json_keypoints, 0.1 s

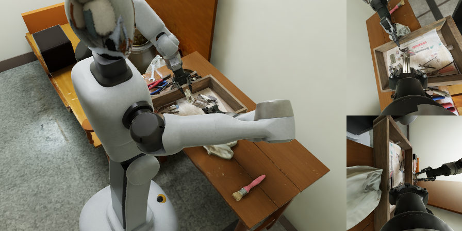R 398 21 124, -1 89 -45, 4 45 89, 0. L 394 141 127, 24 -29 -93, -90 28 -32, 32. Camera -206 -668 1130, 35 55 -76, 85 -53 0
{"right": {"points": [398.8, -86.2, 178.3, 397.4, 16.4, 115.2, 398.1, 25.4, 133.0]}, "left": {"points": [365.0, 175.3, 238.6, 370.8, 148.0, 119.0, 417.5, 133.5, 135.8]}}

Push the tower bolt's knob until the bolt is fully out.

{"right": {"points": [383.4, -73.7, 181.8, 385.4, 18.7, 104.5, 386.4, 30.1, 120.8]}, "left": {"points": [384.5, 160.4, 218.7, 384.8, 151.9, 98.6, 404.4, 148.1, 100.6]}}
